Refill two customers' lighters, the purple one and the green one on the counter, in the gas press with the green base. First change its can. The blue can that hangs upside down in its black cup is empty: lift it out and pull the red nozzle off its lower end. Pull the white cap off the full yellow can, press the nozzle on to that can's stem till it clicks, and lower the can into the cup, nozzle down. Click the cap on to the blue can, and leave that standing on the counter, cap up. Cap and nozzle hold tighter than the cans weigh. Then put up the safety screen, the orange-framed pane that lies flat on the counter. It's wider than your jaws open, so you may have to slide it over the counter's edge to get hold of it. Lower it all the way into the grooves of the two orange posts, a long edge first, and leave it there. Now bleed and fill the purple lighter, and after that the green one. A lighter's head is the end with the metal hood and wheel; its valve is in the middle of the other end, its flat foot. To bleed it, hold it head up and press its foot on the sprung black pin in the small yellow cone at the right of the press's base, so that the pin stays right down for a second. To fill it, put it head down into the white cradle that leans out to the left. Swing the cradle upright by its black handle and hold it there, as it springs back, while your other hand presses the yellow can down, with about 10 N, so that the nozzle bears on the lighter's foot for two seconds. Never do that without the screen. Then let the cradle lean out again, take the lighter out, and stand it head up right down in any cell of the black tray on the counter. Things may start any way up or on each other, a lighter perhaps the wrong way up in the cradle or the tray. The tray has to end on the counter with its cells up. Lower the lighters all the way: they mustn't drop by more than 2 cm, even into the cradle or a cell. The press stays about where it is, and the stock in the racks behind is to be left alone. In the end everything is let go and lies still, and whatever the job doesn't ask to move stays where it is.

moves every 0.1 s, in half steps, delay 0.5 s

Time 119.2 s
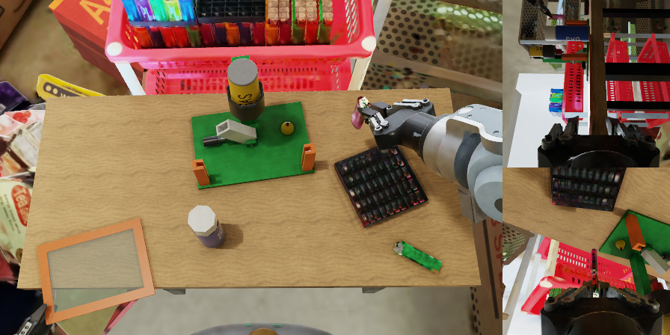C570 R533669336466571561412500452010e630608233 L405711268549499587500600501040e373631163

hold
hold
L500498502500500500460
L500500500500500500460
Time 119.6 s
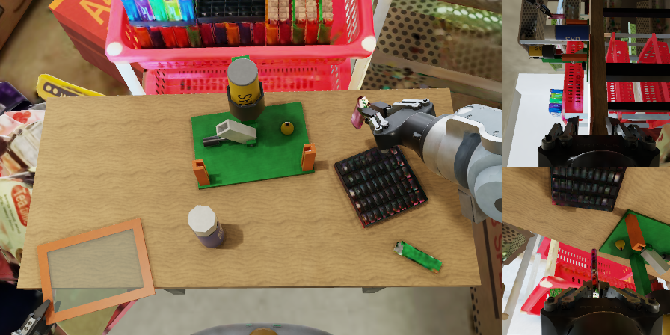C570 R533669336466571561412500452010e630608233 L406711269549499587500600501040e374632163

L500500500500500500472
L500500500500500500492
hold
hold
hold
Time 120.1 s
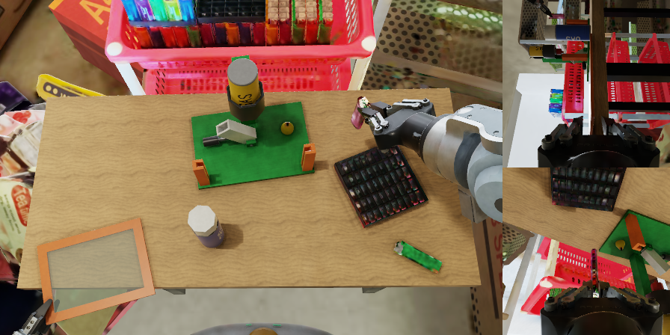C570 R533669336466571561412500452010e630608233 L406711270549499587500600501008e374632163

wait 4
L500476500
L500452500
L508422505492502495497
L517408513481502489497
L527400518475504484497
L531400520469504482497
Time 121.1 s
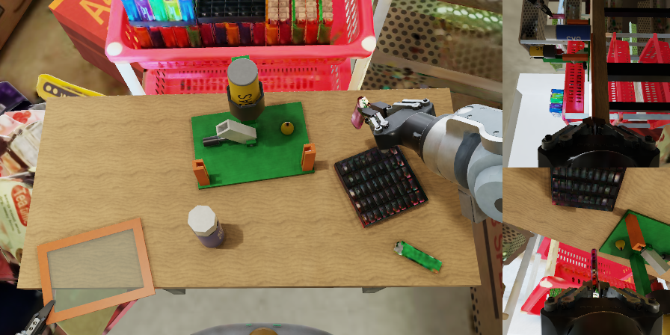C570 R533669336466571561412500452010e630608233 L406710270549500587500600500004e374629162

L535402522469504482497
L535402522469504482497e508360534
L542410527467506484497e505358552
L552422529465508486497
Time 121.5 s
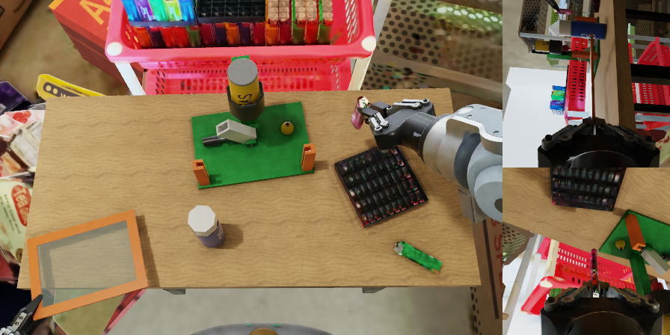C570 R533669336466571561412500452010e630608233 L407695272549509587506599487004e373611162

L560428532465508488497
L562434536465510490497e523386571
L569448538469512492497e515400583
L568466536470514496497
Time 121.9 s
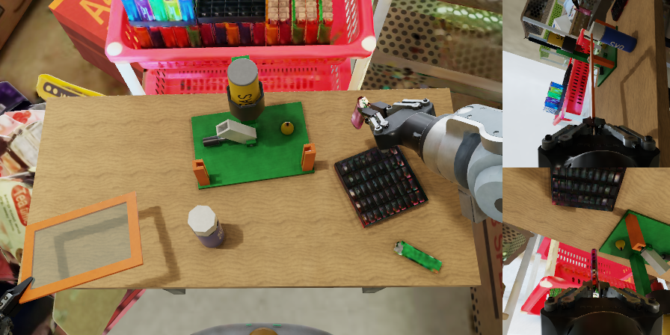C570 R533669336466571561412500452010e630608233 L411678277551524582518591462004e376586166

L556476528478512497497
L556480528480512499497
L558484534476510500497
L558484534478512499497e495486540
